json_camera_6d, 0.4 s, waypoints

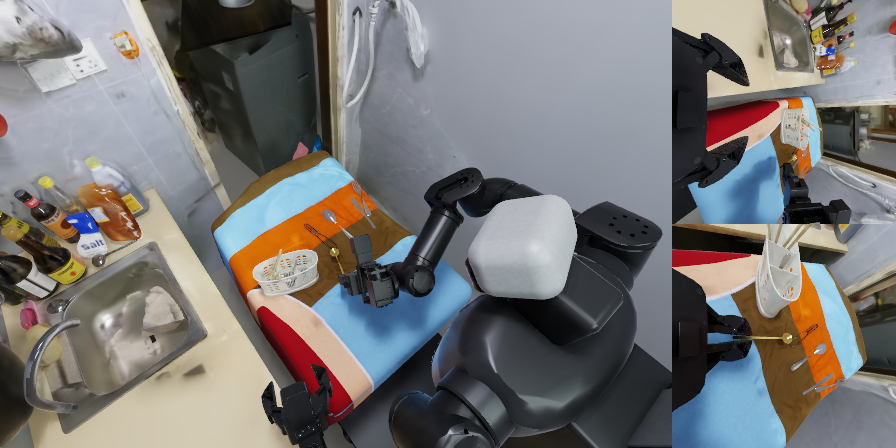R 30 163 1037, -28 5 96, 94 -19 28, 6. L -106 351 791, -31 -29 91, 92 -31 22, 92. Camera 1032, 0 -55 -83
{"right": {"position": [0.030, 0.163, 1.037], "rotation": [-0.199, -0.980, -0.007, 0.940, -0.193, 0.282], "gripper": 0.006}, "left": {"position": [-0.106, 0.351, 0.791], "rotation": [-0.221, -0.906, -0.361, 0.925, -0.312, 0.219], "gripper": 0.092}}

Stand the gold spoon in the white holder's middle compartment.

{"right": {"position": [0.000, 0.169, 0.973], "rotation": [0.058, -0.918, 0.392, 0.954, 0.167, 0.251], "gripper": 0.000}, "left": {"position": [-0.106, 0.351, 0.791], "rotation": [-0.221, -0.906, -0.361, 0.925, -0.312, 0.219], "gripper": 0.092}}
